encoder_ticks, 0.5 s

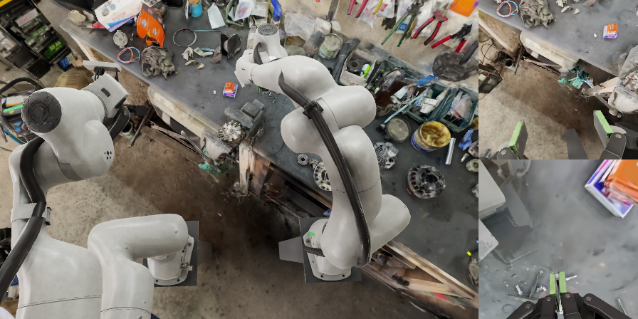R joints 31 43 -14 -92 13 132 -106, 655 -80 43, -1 0 -100, 87 49 -1, 6. L joints 5 -63 5 -160 0 127 11, 354 354 401, 50 -1 -87, -2 -100 0, 87. Camera -45 32 1088, 33 0 -94, -3 -100 -1
2396,2537,1891,1006,2194,3555,839,6,2105,1334,2106,226,2046,3493,2172,87

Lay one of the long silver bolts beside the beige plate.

2424,2426,1852,799,2219,3648,968,0,2105,1334,2106,226,2046,3493,2172,87
